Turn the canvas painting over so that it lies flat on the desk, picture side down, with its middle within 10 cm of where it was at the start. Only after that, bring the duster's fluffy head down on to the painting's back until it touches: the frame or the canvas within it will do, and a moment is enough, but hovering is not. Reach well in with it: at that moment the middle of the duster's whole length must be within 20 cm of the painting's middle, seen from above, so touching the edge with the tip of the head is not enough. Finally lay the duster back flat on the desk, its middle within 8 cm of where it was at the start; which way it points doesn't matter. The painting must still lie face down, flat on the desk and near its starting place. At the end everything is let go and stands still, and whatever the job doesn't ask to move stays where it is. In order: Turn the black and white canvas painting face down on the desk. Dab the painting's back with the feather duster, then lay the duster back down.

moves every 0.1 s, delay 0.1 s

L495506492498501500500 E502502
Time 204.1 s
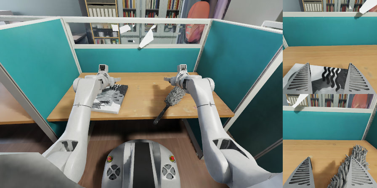C538 R560612439498545589600496504119e556590283 L446613433496546589600499505119e439590277 E500539

L489512485496502500500
L479522472493502500500
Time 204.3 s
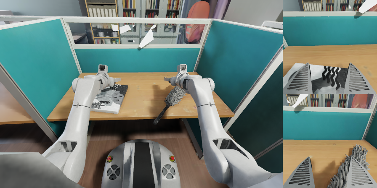C538 R560612439498545589600496504119e556590283 L445615431497548588600499504119e437590275 E500539

L474527464492503500500
L474528464492503501500
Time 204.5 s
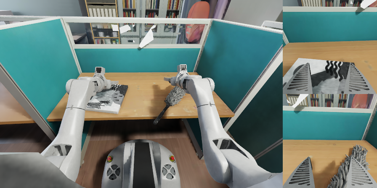C538 R560612439498545589600496504119e556590283 L440619424499552585600499502119e434591272 E500539

L476525468492503501500
L484518476494503500500
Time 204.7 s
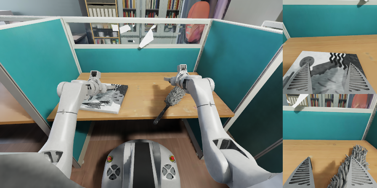C538 R560612439498545590600496504119e556590283 L436624417501557582600499500119e429591268 E500539

L488513483496502500500
L494507491
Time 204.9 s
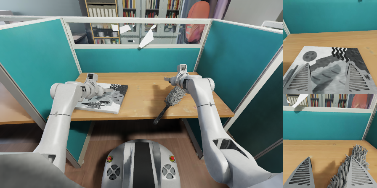C538 R560612439498545590600496504119e556590283 L434627414502559581600499498119e427591266 E500539

L497503497
hold
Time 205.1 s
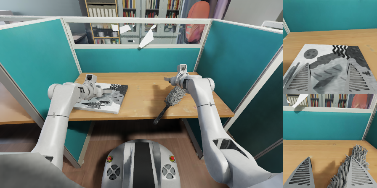C538 R560612439498544590600496504119e556590283 L433627413502559580600500498119e426590265 E500539

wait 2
L500504499
L499506498
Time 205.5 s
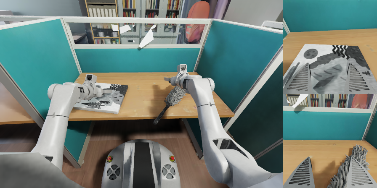C538 R560612439498544590600496504119e556590283 L433628413502560580600499498119e426590265 E500539

L499507498
L499506499
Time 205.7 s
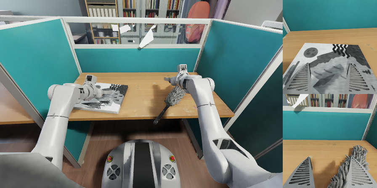C538 R560612439498544590600496504119e556590283 L433629412502560580600499498119e426591265 E500539

L499506499
L499505499
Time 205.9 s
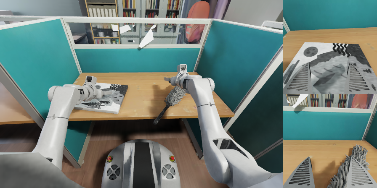C538 R560612439498544590600496504119e556590283 L433630412502560580600499498119e426591264 E500539

L499506500
L499506500
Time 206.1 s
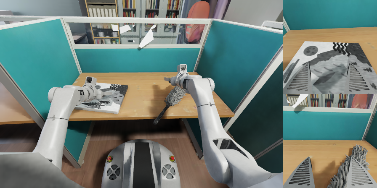C538 R560612439498544590600496504119e556590283 L432631412502560580600499498119e426591264 E500539

L499506499
L499506499
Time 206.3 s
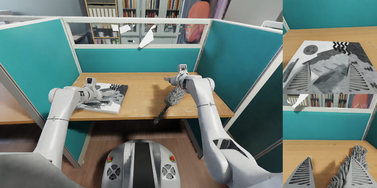C538 R560612439498544590600496504119e556590283 L432633412502560580600499498119e426591263 E500539

L499506499
L499506499
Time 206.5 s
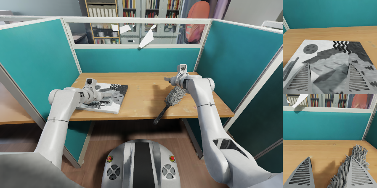C538 R560612439498544590600496504119e556590283 L432633411502560580600499498119e426591262 E500539

L499507499
L500500500
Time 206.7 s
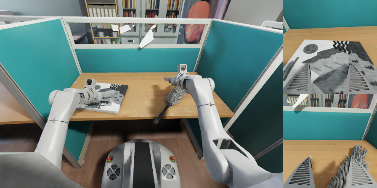C538 R560612439498544590600496504119e556590283 L432634412502559581600499498119e426591262 E500539

L500500500
hold
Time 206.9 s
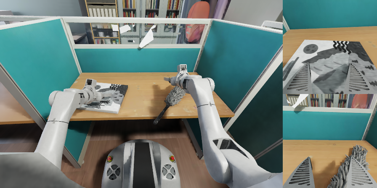C538 R560612439498545590600496504119e556590283 L432634412502559581600499498119e426591262 E500539

hold
L497505496
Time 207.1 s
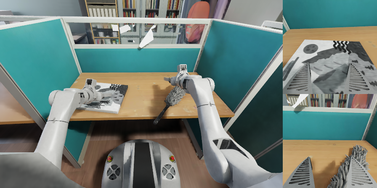C538 R560612439498545590600496504119e556590283 L432633412502559580600499498119e426591262 E500539

L494509492
L489509484
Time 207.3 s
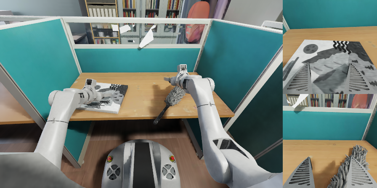C538 R560612439498545590600496504119e556590283 L432634411503559581600499498119e426592261 E500539

L485508477
L482508471
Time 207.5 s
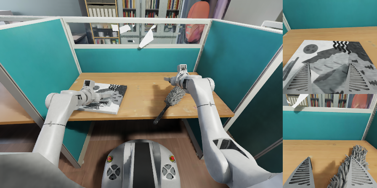C538 R560612439498545590600496504119e556590283 L429634408502558581600499498119e425592257 E500539

L481508468
L480508466
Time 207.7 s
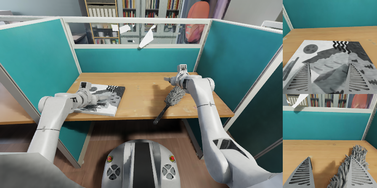C538 R560612439498545590600496504119e556590283 L425633402502558581600499498119e423592252 E500539

L480508466
L480509466
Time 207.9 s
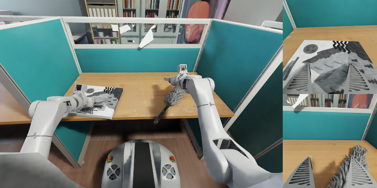C538 R560612439498545590600496504119e556590283 L421633396502558581600499498119e421592246 E500539

L480509467
L481508468
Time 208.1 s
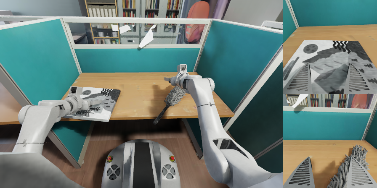C538 R560612439498544590600496504119e556590283 L418633390502558581600499498119e420592240 E500539

L483508469
L490508479
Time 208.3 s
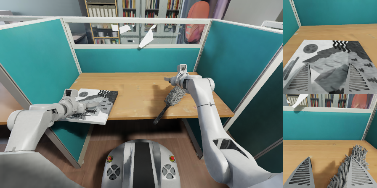C538 R560612439498544590600496504119e556590283 L414634385502558581600499498119e419591235 E500539

L493508485
L492507485
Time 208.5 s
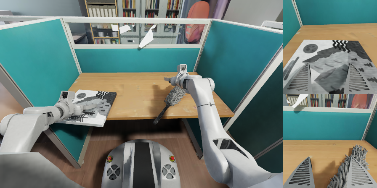C538 R560612439498544590600496504119e556590283 L413634383502558581600499498119e419590232 E500539

L494491488
L497475493
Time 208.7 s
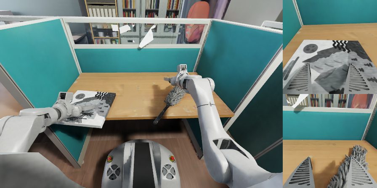C538 R560612439498544590600496504119e556590283 L412633380502559580600499498119e418590231 E500539

L500478499
L501490502
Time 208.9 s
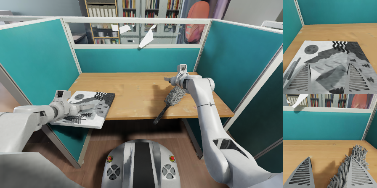C538 R560612439498544590600496504119e556590283 L412628379502560580600499498119e417589231 E500539

hold
hold
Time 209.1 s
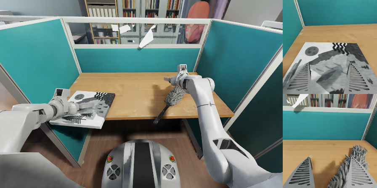C538 R560612439498544590600496504119e556590283 L412628379502560580600499498119e417590231 E500539

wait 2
L500497494502498494500
L499494487503496488500
L497493479504493481489
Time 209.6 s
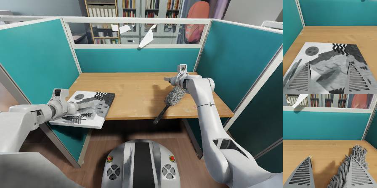C538 R560612439498544590600496504119e556590283 L411626377504558582600491501119e420591229 E500539

L498491474505492477489
L498493470504491475488
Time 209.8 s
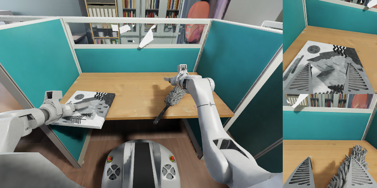C538 R560612439498544590600496504119e556590283 L410623372508552585597476506107e426592224 E500539

L499494470504491474494
L499494470504490473489
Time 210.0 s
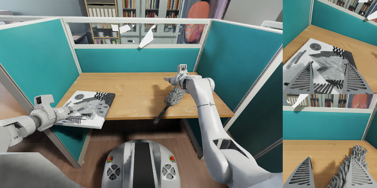C538 R560612439498544590600496504119e556590283 L409621366512547587590459510101e433594221 E500539

L498494470504490473493
L499493472504491474489e530501486
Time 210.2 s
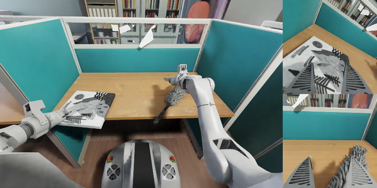C538 R560612439498544590600496504119e556590283 L408619360514542590580442515093e440595218 E500539

L499492473505491474493e526499487
L495501469503491474490
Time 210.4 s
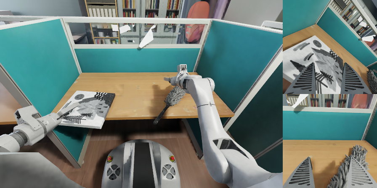C538 R560612439498544590600496504119e556590283 L408616355515534593568428515086e446595216 E500539

L496504469503492473494
L498508472505493472491
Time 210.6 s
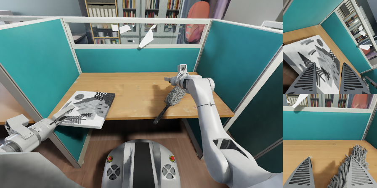C538 R560612439498544590600496504119e556590283 L407616348515529595552417517080e451595215 E500539

L498514474505494472494e510495487
L497527475504495473493e498493481
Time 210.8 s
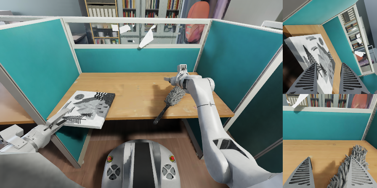C538 R560612439498544590600496504119e556590283 L407616344517519597534407513074e453595213 E500539

L493541475503495474500
L494544486503496479500
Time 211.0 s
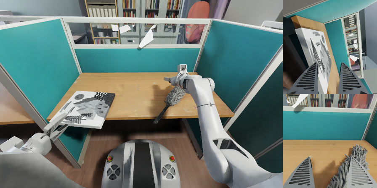C538 R560612439498544590600496504119e556590283 L407622340517515597521403511071e453594211 E500539

L496544496503497485500
L496535500501498491500e472494492
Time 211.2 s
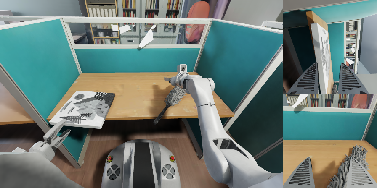C538 R560612439498544590600496504119e556590283 L407629338517508598506400508070e450593210 E500539

L496526499500499495500e473493491
L493518495
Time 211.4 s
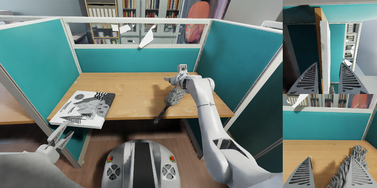C538 R560612439498544590600496504119e556590283 L407636339517506598499400506070e444592209 E500539

L495508497
L498503500
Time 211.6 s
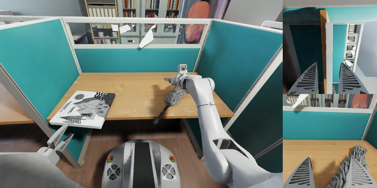C538 R560612439498544590600496504119e556590283 L406637338517506598499400506070e443592208 E500539

L499502500
hold
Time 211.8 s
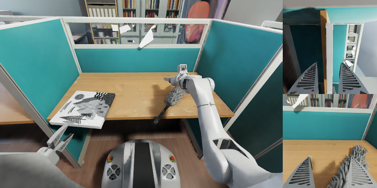C538 R560612439498544590600496504119e556590283 L406637338516506598499400506070e442592208 E500539

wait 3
L502501510499500500494
L504501520499500500494
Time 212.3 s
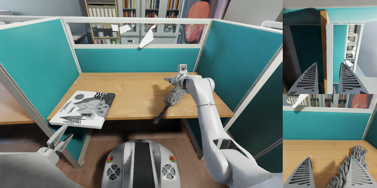C538 R560612439498545590600496504119e556590283 L406639339516508598500400508067e443592209 E500539

L506498529501500499490
L507497532501500499494e495504513
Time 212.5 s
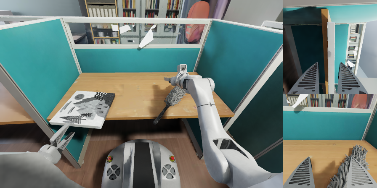C538 R560612439498545590600496504119e556590283 L406639342516508598500400508062e443593211 E500539

L505498527500499499494e494502509
L500500519
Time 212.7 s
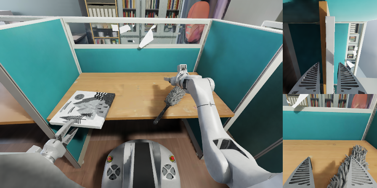C538 R560612439498545590600496504119e556590283 L408638350516507598499400508057e442594214 E500539

L500500509500500500460
L500498505500500500460
